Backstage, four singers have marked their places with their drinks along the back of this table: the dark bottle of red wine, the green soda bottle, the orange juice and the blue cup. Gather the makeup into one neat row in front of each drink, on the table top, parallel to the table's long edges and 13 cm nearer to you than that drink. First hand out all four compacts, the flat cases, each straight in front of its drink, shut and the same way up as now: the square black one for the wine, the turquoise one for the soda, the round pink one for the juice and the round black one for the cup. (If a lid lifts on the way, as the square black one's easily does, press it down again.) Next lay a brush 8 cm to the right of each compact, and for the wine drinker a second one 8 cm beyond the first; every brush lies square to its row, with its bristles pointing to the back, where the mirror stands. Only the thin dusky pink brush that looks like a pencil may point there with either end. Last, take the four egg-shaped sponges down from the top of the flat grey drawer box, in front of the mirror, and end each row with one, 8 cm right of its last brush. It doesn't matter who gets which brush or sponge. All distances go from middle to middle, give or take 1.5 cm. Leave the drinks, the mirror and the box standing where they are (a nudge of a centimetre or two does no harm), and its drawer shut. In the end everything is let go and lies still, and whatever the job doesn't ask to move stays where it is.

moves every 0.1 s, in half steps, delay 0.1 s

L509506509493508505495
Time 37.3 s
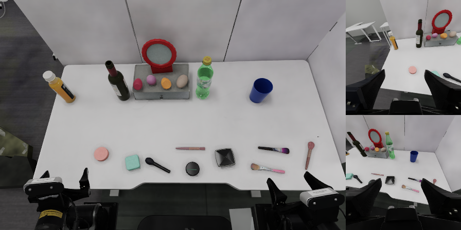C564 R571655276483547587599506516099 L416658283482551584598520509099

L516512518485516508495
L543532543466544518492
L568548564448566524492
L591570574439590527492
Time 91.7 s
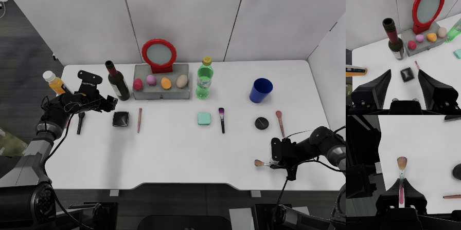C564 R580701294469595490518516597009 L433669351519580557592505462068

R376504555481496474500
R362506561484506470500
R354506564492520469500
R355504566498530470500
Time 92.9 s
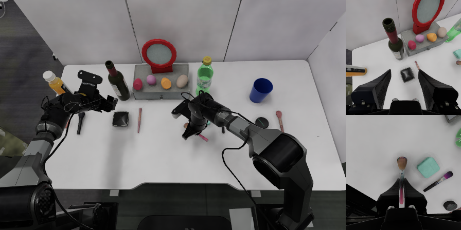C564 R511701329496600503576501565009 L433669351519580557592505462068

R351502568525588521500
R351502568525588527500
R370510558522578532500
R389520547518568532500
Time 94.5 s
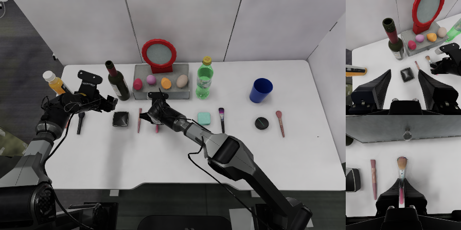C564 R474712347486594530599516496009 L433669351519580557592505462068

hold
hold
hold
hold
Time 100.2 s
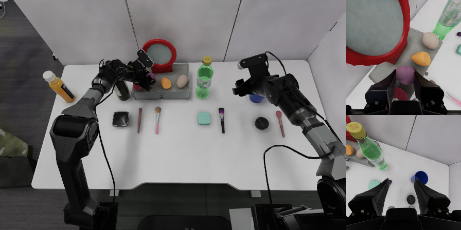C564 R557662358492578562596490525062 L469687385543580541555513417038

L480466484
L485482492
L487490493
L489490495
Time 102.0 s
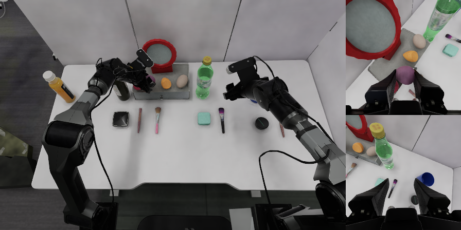C564 R546663354488579560593489534062 L471682375539585536559507419039

R357560485492478481500 L428540436476420517500
R355554503496482482500 L407540449482412518500
R360548529502488486500 L398538456492410517500
R364546546507494487500 L394536458498410516500
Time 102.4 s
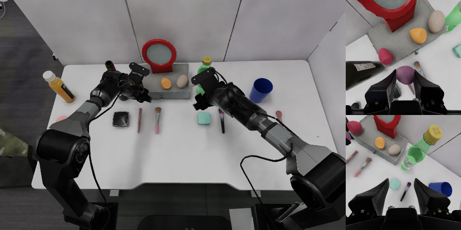C564 R520670352486581556586482547062 L459688362513593533587505452039

R373546565511500493500 L389536461506412515500
R378544577516504496500 L387534461512412515500
R393540583518508502500 L383534464518414514500
R405536586519510506500 L379534466524416513500
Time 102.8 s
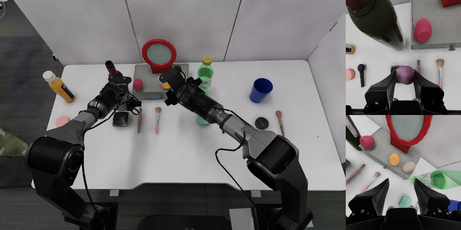C564 R496677364486577562585477547062 L440694354485593534599515501038

R439528566515510504500 L375534468527418511500
R465520544510508503500 L375534468531422508500
R488514522504506500500 L388538473531432504500
R501510510 L403542479529442503500
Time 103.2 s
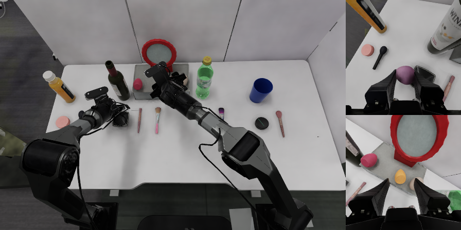C564 R485680375485571569588477542062 L419699347461586534585519549038

R506510503 L438554489520464500500
R506510501 L469568494510482501500
R506512499 L491566495
R506512499 L500556496
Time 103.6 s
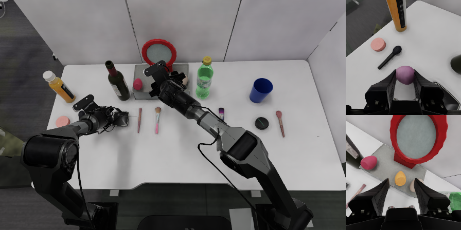C564 R484680375485570570588477541062 L408706346453581536572511569038

R506510499 L502538496
R504508500 L503526494
R502504500 L503520492494502499500
L503518492494502499500
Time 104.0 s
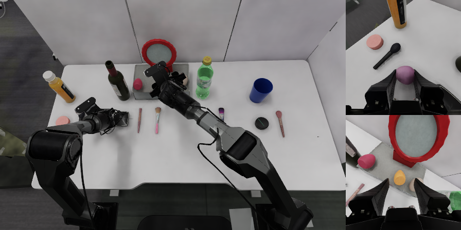C564 R485681375487571570588476540062 L408709346453580537571510569038

L503518492494504499500
L503518492494502499500
L503516492
L501510494
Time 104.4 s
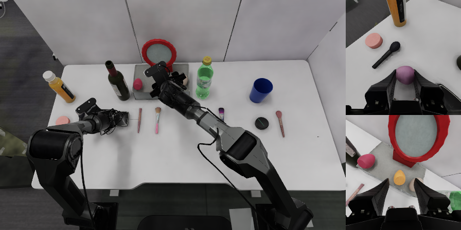C564 R485681375487571570588476540062 L408711346454581536572511569038

L502504496
hold
hold
hold
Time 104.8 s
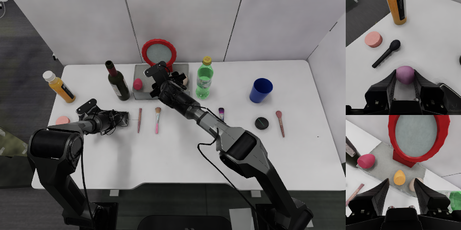C564 R485681375487571570588476540062 L409712345454581535572512569038

hold
R500502500500494500500 L500500500500500500521
R502504498500488500500 L500498500500500500521
R497516506502486500500 L502482498500500500511
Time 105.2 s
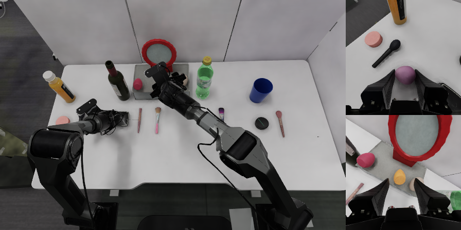C564 R486683375487571569588476541062 L409712345454582535572512569052

R492520519504484504500 L505466495
R494532531504490504500 L516434496500506498500
R495550539502494504500 L524410499498510498500
R496550535 L539406507497526492509
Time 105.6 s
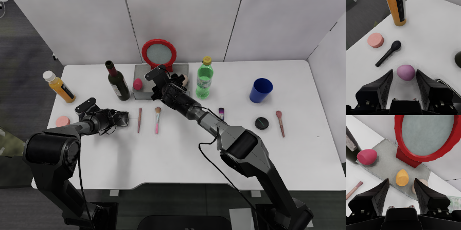C564 R484688376483571569585475547062 L410707344455583534573512567058

R496536531 L550412518494538487509
R497508523502498504495 L561416525498552482505
R498496516502500504495 L568416530502560482500
R501496510502500502492 L568412532508566483500
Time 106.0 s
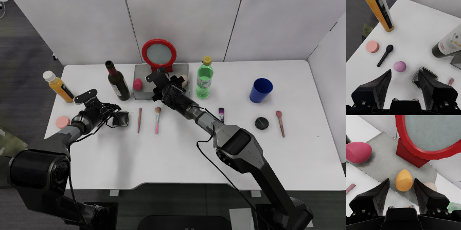C564 R483694380482571568584475547059 L418694345469587538587509549067

R503496508500500502493 L571410538514570484500
R503494508500500502492 L571408538521572489500
R503494508500500502492 L571406538527572493500
R503496508500500502492 L565408537534566496500
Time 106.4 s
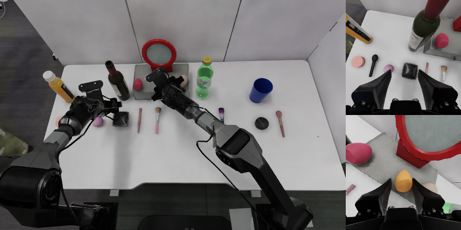C564 R483694380482571568585476548047 L429683349494588548599500512067

R502498504500500502492 L561408535536562500500
R502498502500500500492 L546424531532546500500
R500498500500500500492 L531440525526530501500
R501488494500500500492 L514456518518514500500
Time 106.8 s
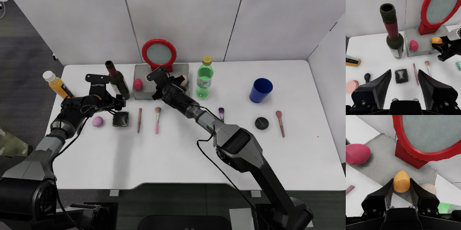C564 R484694381482571568585476547036 L439674352513581557598499479067

R503474488500500500492 L504466516512506501500
R507448473500500500492 L500470514510502499500
R509426461500500500495 L497472512510500499500
R507428461500498500495 L499474512510498499500
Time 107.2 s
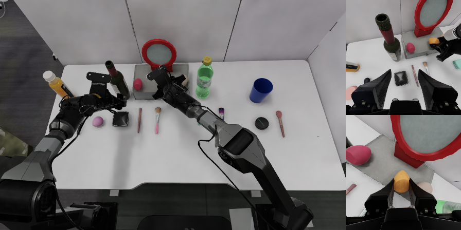C564 R485690379482571568585476547031 L440672353516579559597499474067

R502440466500498500506 L499474512508498499500
R497468474 L499476510508498499500
R496490480 L499484506
R496500486 L498492502
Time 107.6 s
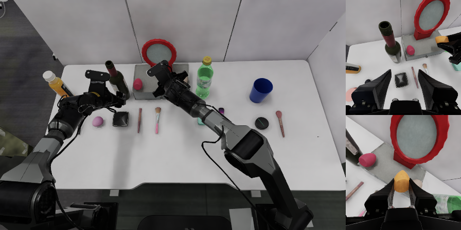C564 R486681376482570569585476547031 L440670354516577561597500475067

R497500488
R497498488
R497498490
R495498491
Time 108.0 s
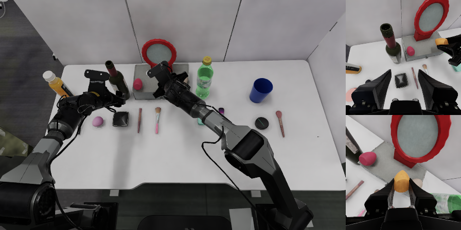C564 R486681375482571568585476547031 L440669354516577562597500475067

R497496494
hold
hold
hold
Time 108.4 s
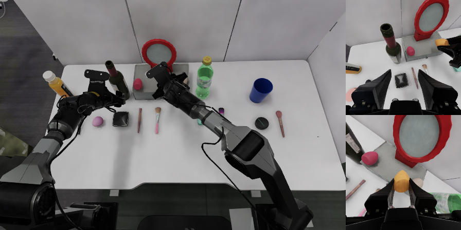C564 R486681374482571568585476548031 L440669354516577562597500475067

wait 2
R513504492498502498500
R524506483496506496500
R564512458491514493500 L513504505500502500500
R597516438487522491500 L523506509500506500500
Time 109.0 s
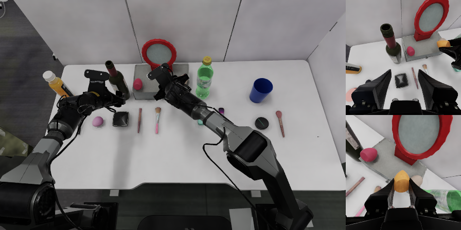C564 R489682372484573567585475547031 L440669355516577562597500475067

R626520427485528490500 L559516525498512500500
R640520425487532489500 L591530538496520500500
R651522430489538491500 L620540548494524501500
R662524437491542491500 L633544553496524500500
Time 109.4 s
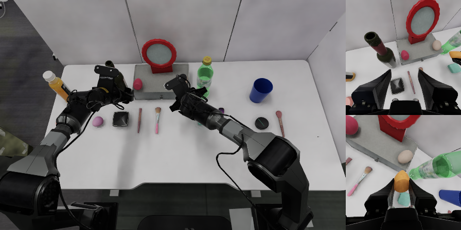C564 R509685358498579561589473537031 L450670359521576561595500468067

R668526442495544493500 L641544554498522500500
R669526446497546492500 L641546554500522500500
R671526452499550492500 L642546556502520500500
R670526456501552494500 L642546556504518498500
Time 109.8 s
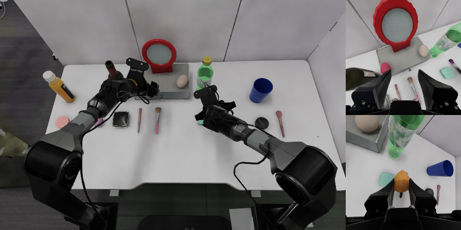C564 R536688346516581556594470516031 L473675369529576559590500456067

R673524461504556496500 L635542550506514497500
R677524465504560496500 L624540546508512497500
R678524473507566495500 L590532532506508497500
R681524477509570495500 L561526521504506498500
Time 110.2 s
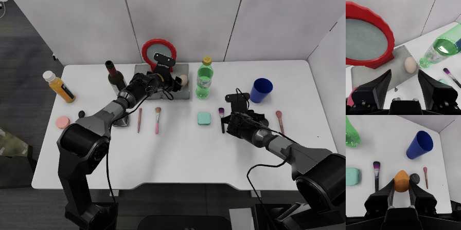C564 R564692340535580549594468486031 L494681378535572559586500449067

R681524483511572495500 L531520508
R682524487513574494500 L516516502
R681526495515576494500 L508514499
R681530497517578494500 L506514497
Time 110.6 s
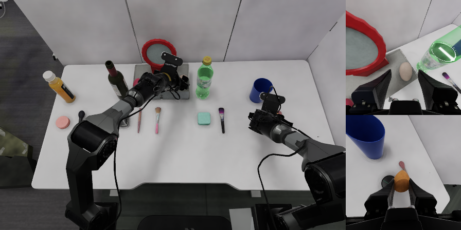C564 R593696338553576537580469448031 L499682381537571560585500448067

R664532507519568494500 L505514495
R645532515521560493500 L505516495
R598546515515540494500 L505514495
R558558511510524497500 L504510498
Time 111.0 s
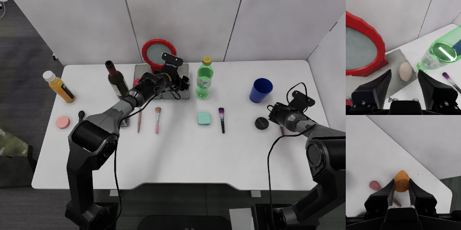C564 R618701339566572522554475420031 L500683381537571560585500448067

R527556507504510498500 L502506498
R513548507
R509528505
R508516501
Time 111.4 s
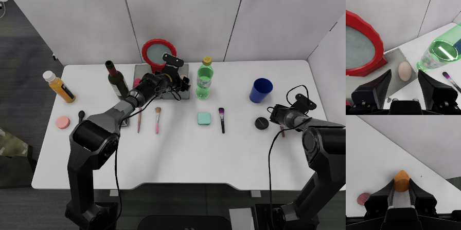C564 R623709340568570519548476416031 L500684380537571560585500447067

R508510499
R508510497
R508510497
R508510497
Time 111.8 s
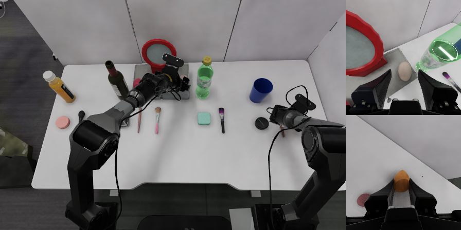C564 R623709340569570520548477416031 L500684380537571560585500447067

R506508497
R502504500
hold
hold
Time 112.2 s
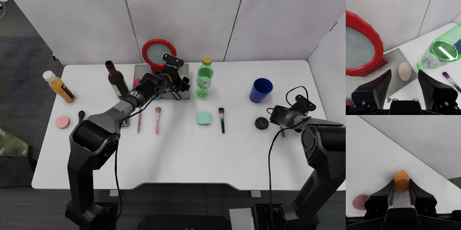C564 R624710339569570519548476415031 L500684380537571560585500447067

hold
hold
R500498502500500500522 L504510504
R500498502500500500522 L507520507
R496482500500500500511 L512542519
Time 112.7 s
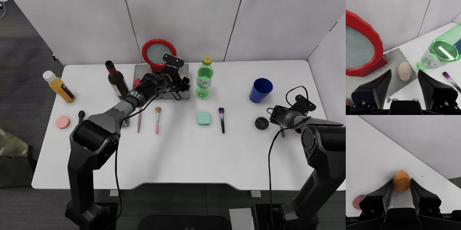C564 R624710340569570519548476415046 L500685380537572559585500447067

R492468497 L517556528
R478442488496496504500 L518552530
R468420482493492507500 L515542528
R446426468484476518500 L511516521502498498495
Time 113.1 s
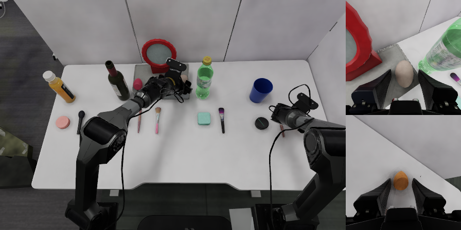C564 R622705339567571519548477416052 L502695383536573558585500447067

R432444454477464529500 L506498513504498498495
R419460443478448535500 L501498506502498500492
R408466440483438540500 L500498504500500500493
R404466441492430537500 L500498504500500500492
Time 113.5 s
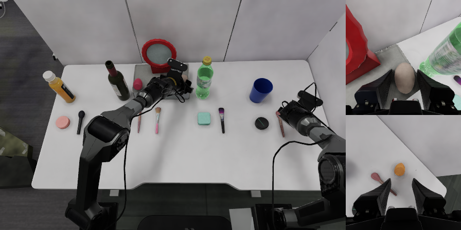C564 R612694332551582524567479429052 L503696385536572559585501447059

R405464443502428532500 L500498504500500500492
R407464443513426525500 L500498502500500498492
R407460447522426519500 L498500502500500500492
R414462452530430513500 L498500502500500500492
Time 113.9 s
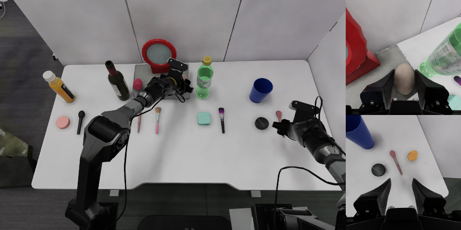C564 R597688321524589539592493461052 L504696385537572559585501447047

R418462457535434506500 L498500502500498500492
R440470471528452501500 L494488497500498500492
R460478483522468499500 L491476489500500500492
R479486494514484498500 L485450478500500500492
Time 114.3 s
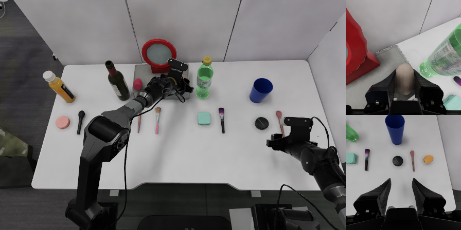C564 R586683314505583555600500491052 L504696385537572560585500447037

R490492499510492499500 L478424466500500500492
R494494503506496501500 L478426468500500500492
R494496503506496501500 L483440472500500500495
R496496502 L487468479498500500495
